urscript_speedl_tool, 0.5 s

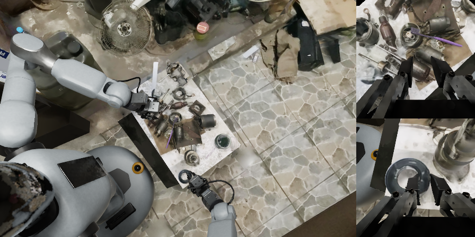R 76 1256 -26, -44 71 56, 78 0 62, 20. L -83 1153 258, 49 87 -10, -11 -5 -99, 32. Camera 1288, 2 98 21, 100 -2 0

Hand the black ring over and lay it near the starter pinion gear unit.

speedl(in_tool([-0.018, 0.000, 0.018, 0.00, 0.00, -0.01]), a=5) # right
rq_move(167) # right
speedl(in_tool([-0.022, -0.104, 0.026, 0.52, -0.08, -0.97]), a=5) # left
rq_move(169) # left
